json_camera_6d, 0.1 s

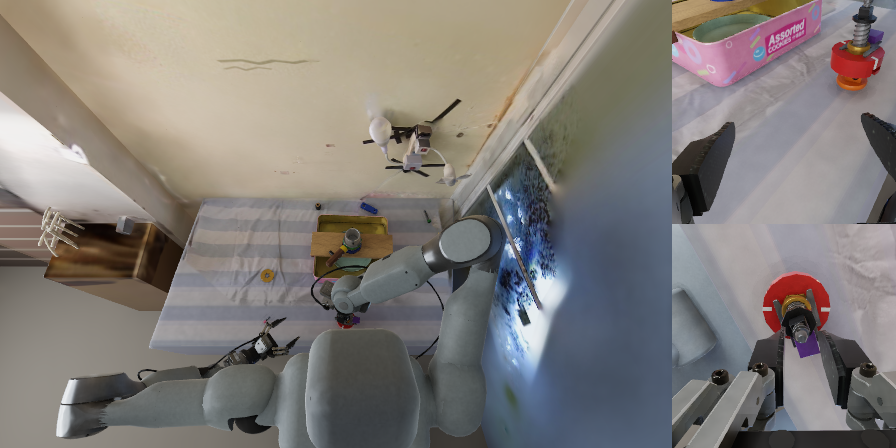R 33 314 1129, 3 43 90, 41 -83 38, 25. L -157 370 1161, 72 -37 58, 63 69 -35, 78. Camera 1293, -1 -43 -90
{"right": {"position": [0.033, 0.314, 1.129], "rotation": [-0.911, -0.360, 0.201, 0.411, -0.828, 0.381], "gripper": 0.025}, "left": {"position": [-0.157, 0.370, 1.161], "rotation": [0.269, -0.623, -0.735, 0.635, 0.689, -0.351], "gripper": 0.078}}

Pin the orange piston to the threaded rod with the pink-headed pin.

{"right": {"position": [0.034, 0.312, 1.124], "rotation": [-0.911, -0.360, 0.201, 0.412, -0.826, 0.384], "gripper": 0.026}, "left": {"position": [-0.228, 0.377, 1.169], "rotation": [0.261, -0.628, -0.733, 0.674, 0.663, -0.328], "gripper": 0.079}}
